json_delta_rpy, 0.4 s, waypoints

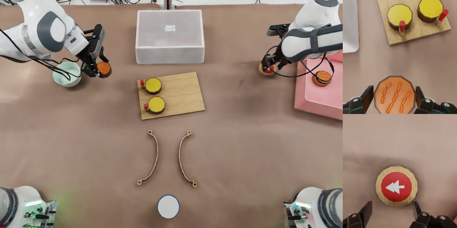R 567 -456 49, -2 4 -100, 20 -98 -5, 65. L 520 268 115, -4 -34 -94, -99 11 0, 66. Camera 19 -15 867, 37 1 -93, 0 -100 0

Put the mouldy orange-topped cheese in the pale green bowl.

{"right": {"position": {"x": 3.7, "y": -3.6, "z": -0.8}, "rotation": {"roll": -2.0, "pitch": -1.0, "yaw": -0.1}, "grip": 0.78}, "left": {"position": {"x": 13.5, "y": 134.7, "z": 14.5}, "rotation": {"roll": -1.0, "pitch": -0.2, "yaw": -1.7}}}
